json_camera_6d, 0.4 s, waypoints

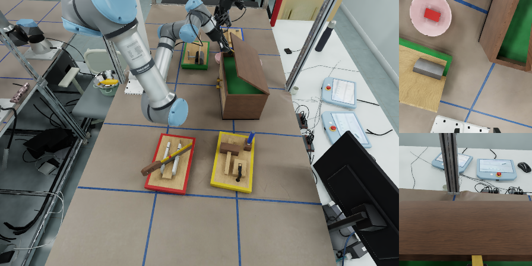R 166 -445 1117, 63 43 64, 2 82 -57, 14. L 98 -640 1233, -36 63 69, 29 78 -56, 42. Camera 1006, 1 -57 -82
{"right": {"position": [0.166, -0.445, 1.117], "rotation": [0.772, -0.374, -0.513, 0.017, 0.820, -0.572], "gripper": 0.014}, "left": {"position": [0.098, -0.640, 1.233], "rotation": [0.886, 0.003, 0.464, 0.290, 0.777, -0.558], "gripper": 0.042}}

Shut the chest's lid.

{"right": {"position": [0.150, -0.429, 1.139], "rotation": [0.772, -0.373, -0.514, 0.017, 0.821, -0.571], "gripper": 0.000}, "left": {"position": [0.098, -0.640, 1.233], "rotation": [0.886, 0.003, 0.464, 0.290, 0.777, -0.558], "gripper": 0.042}}
